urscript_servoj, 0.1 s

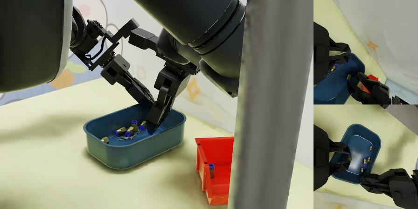R joints -46 -26 74 -103 17 41 73, 342 21 54, -15 31 -94, 91 43 -1, 29. L joints 6 20 -11 -120 -7 55 -42, 416 117 59, 46 -55 -70, -71 -70 8, 6. Camera -210 -628 498, 60 69 -41, 76 -65 0
servoj([-0.8043, -0.4572, 1.2941, -1.7943, 0.2889, 0.7219, 1.2679]) # right
rq_move(176) # right
servoj([0.1099, 0.3547, -0.1885, -2.0895, -0.1265, 0.9573, -0.7378]) # left
rq_move(238) # left

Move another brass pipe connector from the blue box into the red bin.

servoj([-0.8785, -0.5468, 1.2555, -1.8960, 0.2726, 0.7160, 1.3752]) # right
rq_move(255) # right
rq_move(252) # left
